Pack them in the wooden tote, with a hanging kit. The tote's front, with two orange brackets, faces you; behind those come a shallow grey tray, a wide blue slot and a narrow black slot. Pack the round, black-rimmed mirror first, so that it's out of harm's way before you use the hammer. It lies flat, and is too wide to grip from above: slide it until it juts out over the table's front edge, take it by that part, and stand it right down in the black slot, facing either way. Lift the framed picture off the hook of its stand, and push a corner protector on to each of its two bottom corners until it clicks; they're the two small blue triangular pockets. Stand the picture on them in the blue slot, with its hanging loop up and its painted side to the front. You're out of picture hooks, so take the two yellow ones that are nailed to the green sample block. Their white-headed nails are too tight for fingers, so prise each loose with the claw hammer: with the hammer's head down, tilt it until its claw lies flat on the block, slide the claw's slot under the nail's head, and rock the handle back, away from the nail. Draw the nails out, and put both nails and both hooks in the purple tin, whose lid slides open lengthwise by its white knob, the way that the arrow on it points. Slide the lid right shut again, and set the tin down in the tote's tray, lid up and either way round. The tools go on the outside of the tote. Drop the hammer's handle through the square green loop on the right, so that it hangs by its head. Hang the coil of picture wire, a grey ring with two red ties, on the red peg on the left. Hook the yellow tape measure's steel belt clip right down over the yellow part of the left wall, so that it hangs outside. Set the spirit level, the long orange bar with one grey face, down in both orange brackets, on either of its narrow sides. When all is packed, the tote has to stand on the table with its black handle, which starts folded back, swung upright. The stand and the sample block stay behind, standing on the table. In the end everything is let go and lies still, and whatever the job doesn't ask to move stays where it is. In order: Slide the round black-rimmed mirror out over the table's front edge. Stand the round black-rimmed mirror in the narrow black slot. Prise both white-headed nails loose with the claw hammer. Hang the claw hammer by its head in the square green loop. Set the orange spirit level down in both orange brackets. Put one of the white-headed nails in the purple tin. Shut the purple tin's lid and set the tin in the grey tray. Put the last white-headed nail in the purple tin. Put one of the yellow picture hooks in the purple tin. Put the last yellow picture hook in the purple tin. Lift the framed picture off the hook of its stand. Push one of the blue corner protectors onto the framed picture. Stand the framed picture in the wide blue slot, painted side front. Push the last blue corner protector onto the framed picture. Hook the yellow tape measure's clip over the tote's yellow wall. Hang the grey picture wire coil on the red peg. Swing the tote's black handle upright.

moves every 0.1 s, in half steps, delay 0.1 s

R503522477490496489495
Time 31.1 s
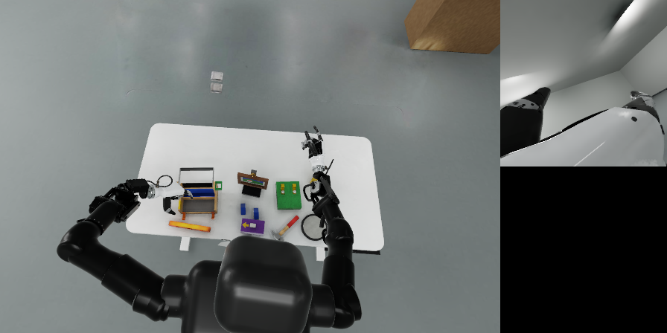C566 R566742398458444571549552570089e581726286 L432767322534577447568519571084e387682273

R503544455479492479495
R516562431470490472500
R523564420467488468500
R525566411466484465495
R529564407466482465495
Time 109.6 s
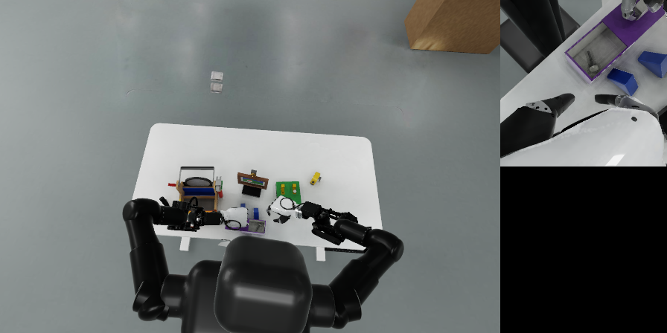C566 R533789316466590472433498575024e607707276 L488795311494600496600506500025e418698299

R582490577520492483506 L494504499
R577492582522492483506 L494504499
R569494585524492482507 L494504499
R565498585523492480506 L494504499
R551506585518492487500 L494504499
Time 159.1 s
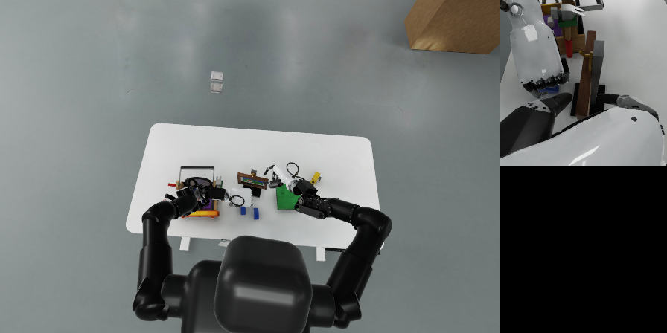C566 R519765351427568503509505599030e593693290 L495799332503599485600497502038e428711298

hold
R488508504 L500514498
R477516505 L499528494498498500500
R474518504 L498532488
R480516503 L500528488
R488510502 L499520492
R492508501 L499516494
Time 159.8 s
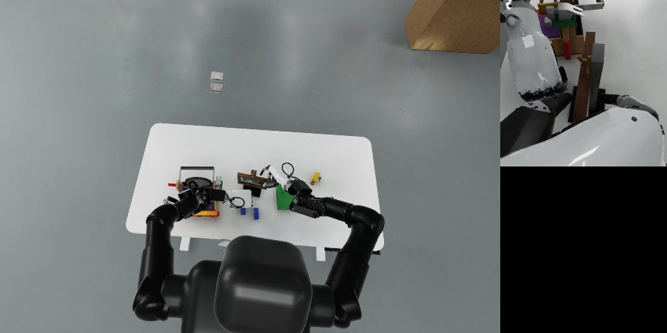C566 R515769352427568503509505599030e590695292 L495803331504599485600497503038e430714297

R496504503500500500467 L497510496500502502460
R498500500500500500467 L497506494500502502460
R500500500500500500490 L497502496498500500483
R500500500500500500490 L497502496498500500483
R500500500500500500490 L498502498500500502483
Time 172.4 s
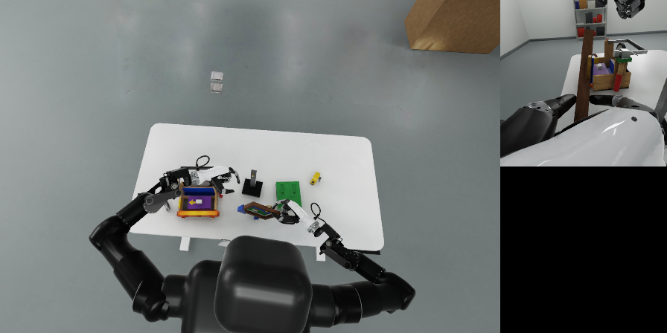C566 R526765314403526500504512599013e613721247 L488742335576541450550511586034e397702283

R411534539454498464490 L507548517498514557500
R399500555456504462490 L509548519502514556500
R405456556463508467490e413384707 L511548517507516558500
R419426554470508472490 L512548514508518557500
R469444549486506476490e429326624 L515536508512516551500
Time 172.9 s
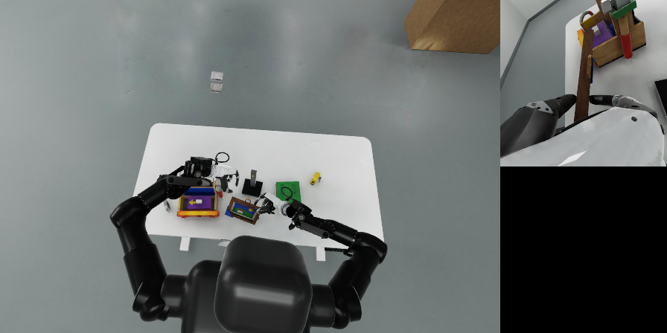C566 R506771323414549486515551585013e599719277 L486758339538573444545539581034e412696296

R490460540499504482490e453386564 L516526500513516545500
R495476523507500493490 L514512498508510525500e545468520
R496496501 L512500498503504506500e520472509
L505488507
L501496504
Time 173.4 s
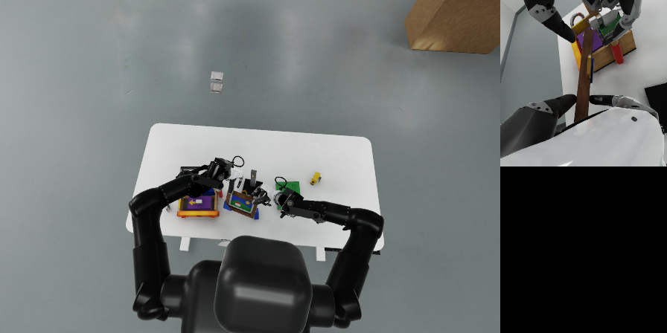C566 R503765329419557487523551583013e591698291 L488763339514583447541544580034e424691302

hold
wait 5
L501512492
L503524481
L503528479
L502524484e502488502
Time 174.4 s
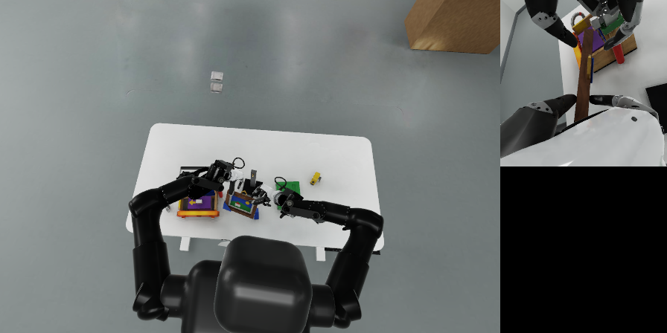C566 R503765329419557487522552583013e591698292 L488765338514584447541544580034e424691302

L502516488e505478503
L508498497
L504498499502502498463
L500502498500502498463
L498502498500500500491
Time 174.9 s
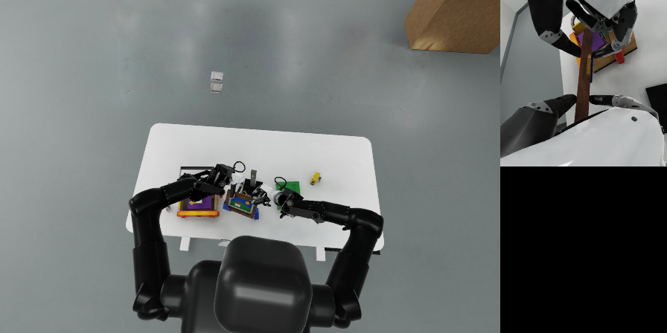C566 R503765329419557487522552583014e591698292 L489768336514584447541544580013e425690303

L498502498500500500491
L498502498500500500491
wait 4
R502500502500500500524
R502500502500500500524
R500500502500500500515
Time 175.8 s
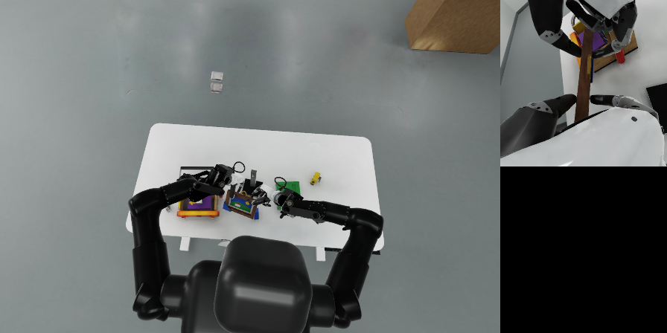C566 R503765328419557486522552583021e591698291 L489768336514584447542544580013e424690302

hold
hold
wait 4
R526480500
R555460500
R547468505510488499500 L483492494503502492491
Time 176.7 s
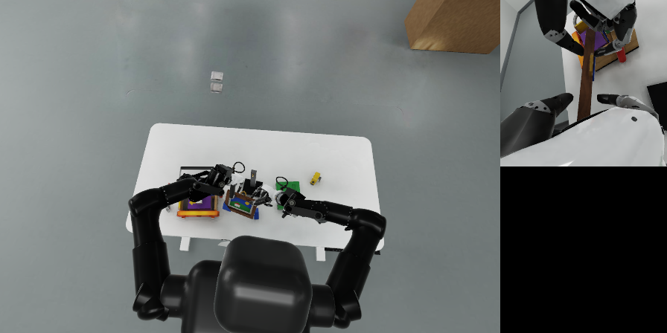C566 R506762328419556485521552583028e593696291 L489768336514584447542544580013e423690302

R525488504518474495500e511452492 L462486487505506481491e434478477
R512506498521462493500e496454503 L446482488507504477491e416476466
R510506502527456490500 L446474492509502476491
R504518499529454490500 L437458483511502464491
R501528496531452489500 L424444475515502453491
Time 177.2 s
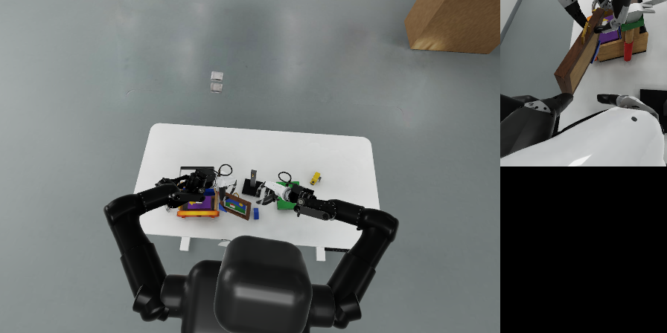C566 R511761328428564473496535594028e596689288 L481763332527583451554529579013e408686294

R499536490529450490506 L419432486516496447491
R496540488529448490506 L426426495516492445491
R494542489529448490505 L441432513516486447491
R494544487529450490500 L453440523517484449491
R494544487529450490505 L467454537521478450491
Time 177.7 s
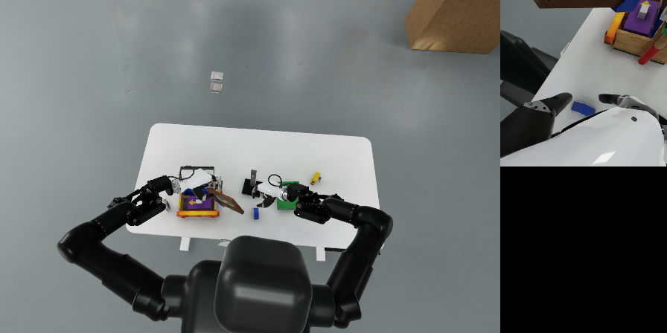C566 R511770326450579465453509588031e592690291 L467743331566566465556487582013e387684273

R494542489529450490505 L475468548521472452491
R497538490531450489506 L487488546522470456491
R499536490531450489505 L497500545524466460491
R501534490531448489506 L504512530525464466491
R501532492531448489505 L509520519528464472491
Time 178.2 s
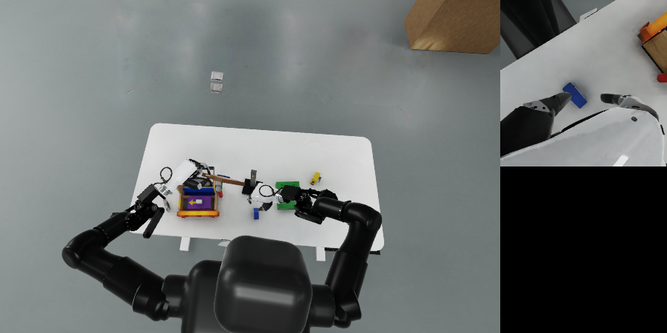C566 R512780324474593472418494557035e586693294 L463734344593537501520449583013e386695269

R503532495531450489500 L512522502525468478491e521646438
R506532497531450489500 L510540484518470483491
R508540497531450489500 L499552480502478488491e533614422
R508548497531450489500 L501546482489492492491
R505556495527456490500 L501514494
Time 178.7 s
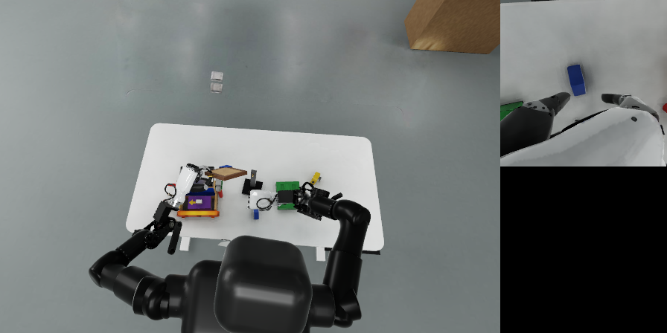C566 R514789325492599494401493511036e579695297 L465737345594521528493432573013e392721258

R503562493523462491500 Le509520480
R499538494512480496500 Le510520482
R497514492 L503510493
hold
L496494503
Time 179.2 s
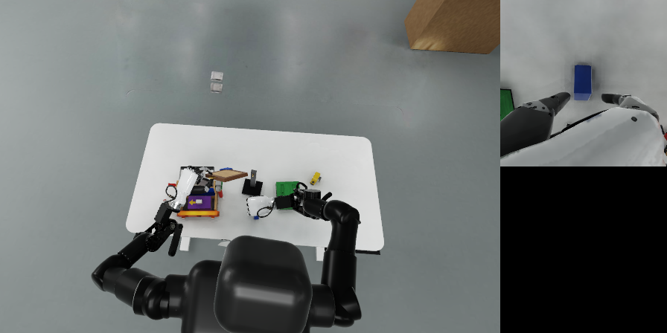C566 R515797325497600506401497489036e574699298 L466739345594521528493434574013e393724256

L498496502
hold
hold
hold
hold
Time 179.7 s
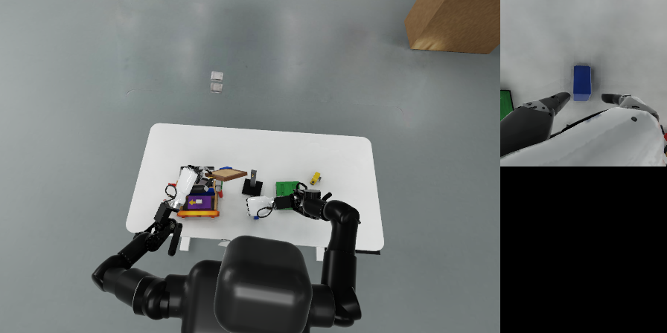C566 R515797325496600505401497489036e574700298 L465738345594521528493433574013e393724255

hold
R502514500
R502528500
R502530500
R500526498
R500518498e509528493
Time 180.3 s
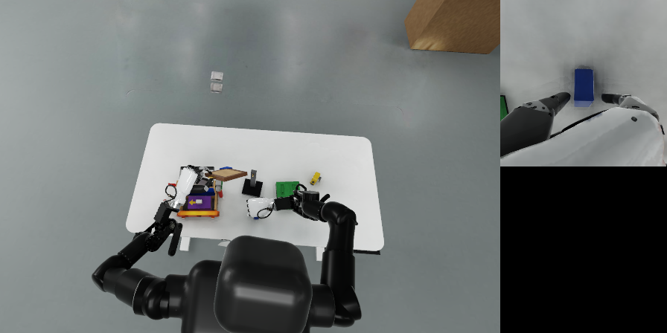C566 R515802325496600506401497489036e573703298 L465738345594521528493433574013e393724255

R500512498e515526490
R500504502498502500460
R502502502498502498460
R501498504500502500482
R500498502500500500482
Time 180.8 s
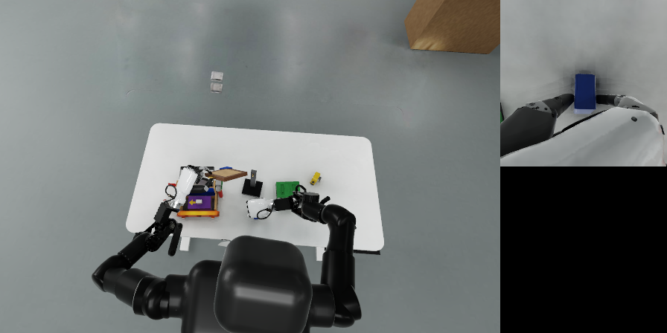C566 R515804325497600505401498489021e574707297 L465738345594521528493433574013e393724255

R500498502500500500482
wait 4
R500486502
R500474500
R498452502492514513490
R499436504486528526490
R504418512483536535490
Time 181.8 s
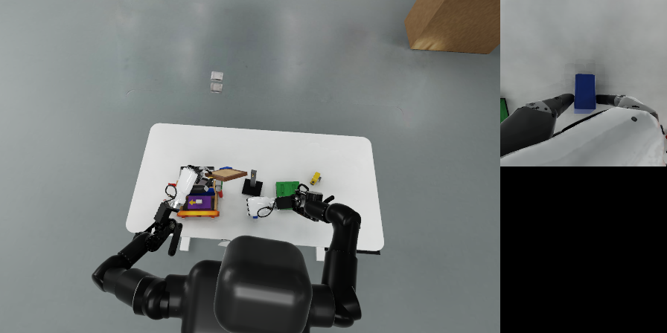C566 R514797325491600501401491496021e579704296 L465738345594521528493433574013e393724255

R504404514480540539490e582492464
R507396521478540542490e581496458
R511396523478540544490
R512394529480538543490
R511392533480534545490
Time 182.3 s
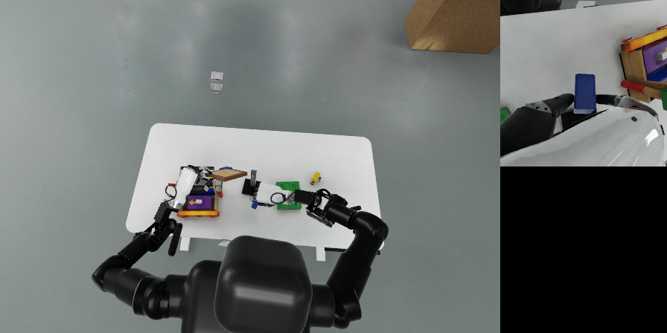C566 R514772328453588492416458534021e596701288 L465738345594521528493433574013e393724255

R510392537483532547490
R510394539483532547490e537518460
R508400537481528549490e527530466
R505410536480526554490
R495430531480522554490
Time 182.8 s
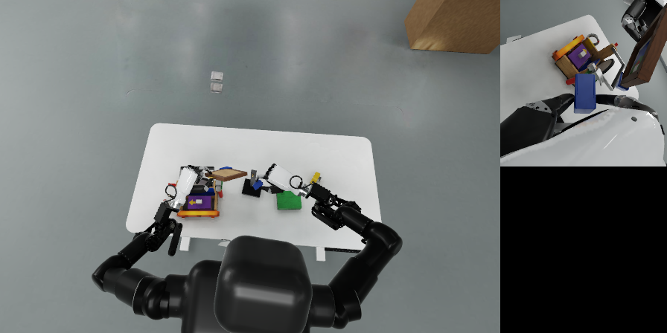C566 R514744338418557498455436563021e604705279 L465738345594521528493433574013e393724255

R486442526480518554490
R476468514481512547490
R470488504482508541490e472578488
R480500499489502522490e482556487
R492508497493500507490
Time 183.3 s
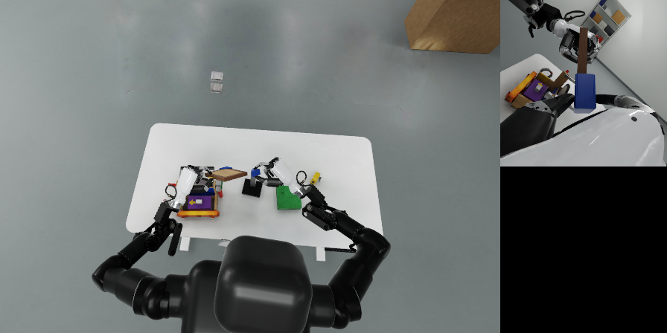C566 R509733343402519504491436577021e601717277 L465738345594521528493433574013e393724255

R498504498
hold
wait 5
R496500501502502500490
R492500499504504497490
R489500496503504495490
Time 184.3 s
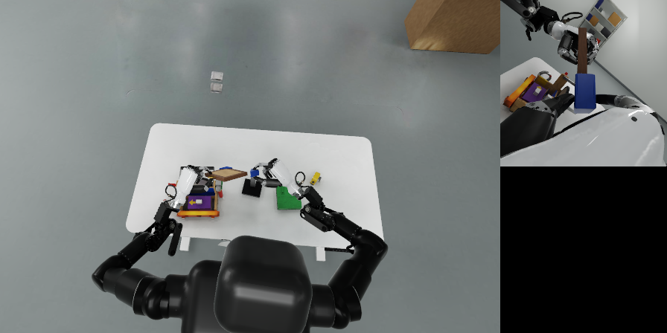C566 R508733343402518505493437577021e600719276 L465738345594521528493433574013e393724255

R489498496503502495490e499516490
R490498498e496524488
R492502499
R490504498
R490502499
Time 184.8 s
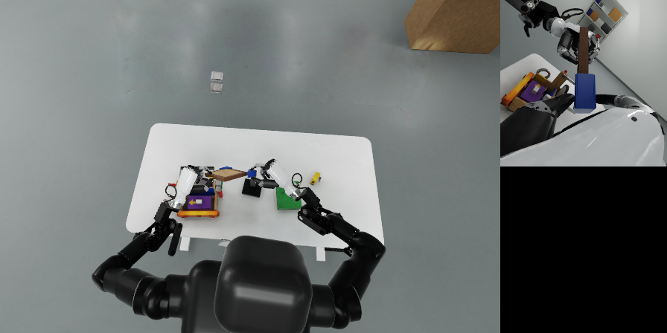C566 R505734342402520507492436576021e599722275 L465738345594521528493433574013e393724255

R488502500e489520494
R486502500e489524492
R492502501
R498502500
hold
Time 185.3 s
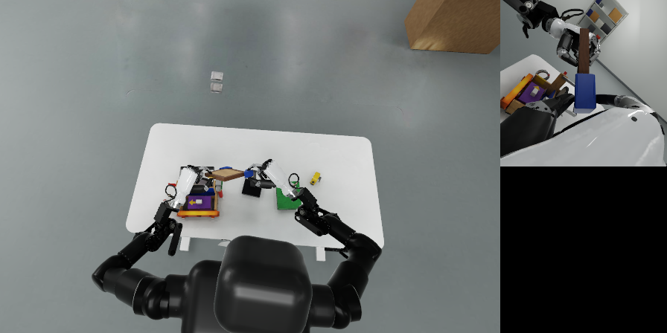C566 R503734342402520507492436576021e598725275 L465738345594521528493433574013e393724255

hold
R492502499
R484504498
R478504499
R478504499
R476504500502498500490e479524497
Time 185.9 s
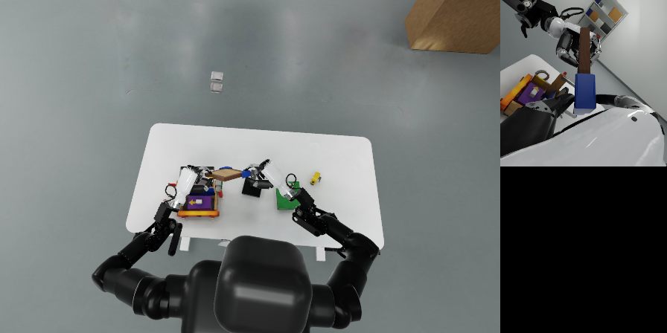C566 R500734342402520507493436577021e596727275 L465738345594521528493433574013e393724255

R475504498e479526495
R485504496
R489502494 L505500495
R499500492 L505498495
R507498493 L505498495
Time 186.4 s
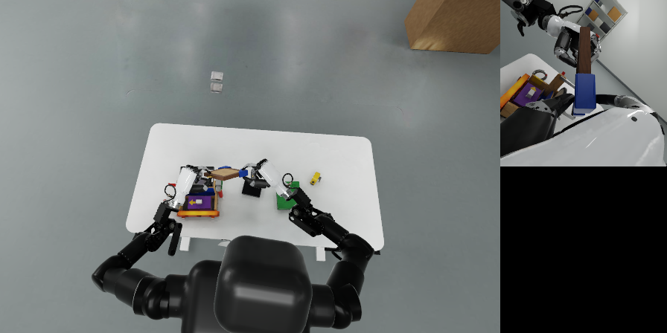C566 R498735343402520508493435576021e593730275 L464738346593521529492433574013e393724255

R505498493 L506498497
L504498499
hold
hold
R500500498502500500521
R500500498502500500521
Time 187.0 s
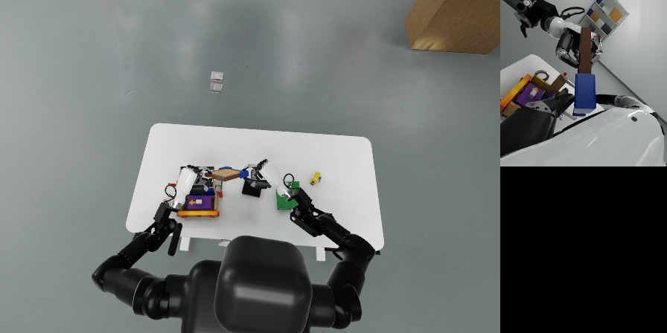C566 R499735342402520507492435576021e594729274 L465738345594521528493433574013e393724255

R500500498500500500515
R500502500500500500505
hold
hold
hold
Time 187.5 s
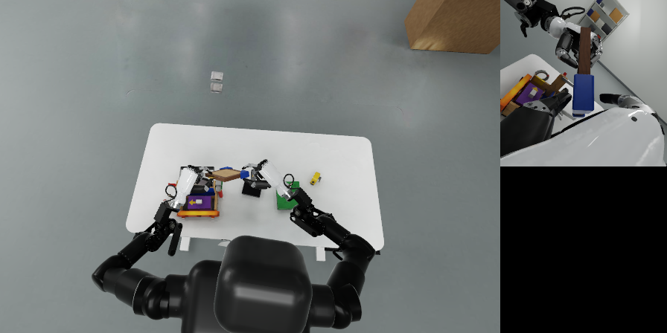C566 R499735342402520507492435576033e595729274 L466738345594521528493433574013e393724255

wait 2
R531496502
R559490501
R585504512491508495500 L476512487490496518491
R591518517485514492500 L454522476479492535491e457452458
R601538524480518489509 L433526457471490551491e443418444
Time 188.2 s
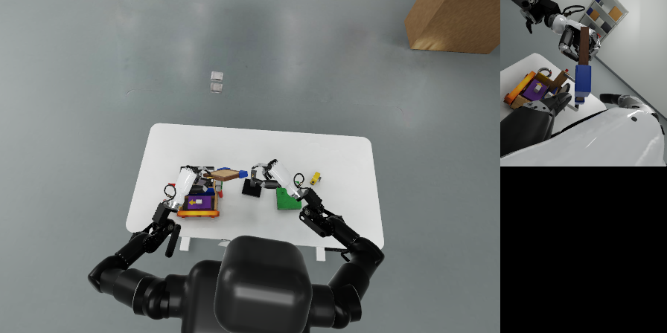C566 R510735343403521508493438578033e600726270 L463738344591529529496436576013e390720254

R607550529480518489509 L424532440467488553491
R608560531480518489511 L420540437466488556491
R605562529480518489509 L421546443466490558491
R603564527480518489510 L430562462468490557491
R603564527480518489508 L438572479470490557491
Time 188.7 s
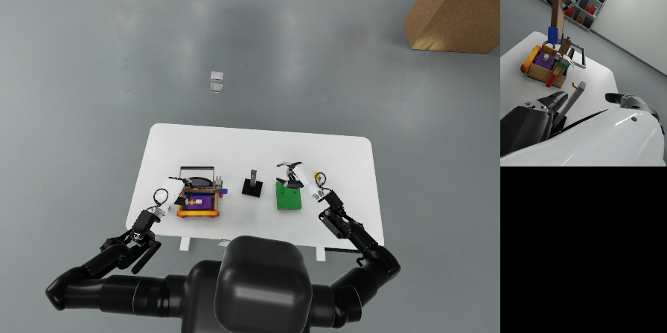C566 R535748349407532518501454589045e609721263 L444748332563574523511463592013e380698246

R603568525480520489510 L463572512473490547491
R601568526480520489508 L484564539478492540491
R598570522478520489510 L503530534491496520491
R598572520478522487508 L515498518
R596574518478524487511 L505498503
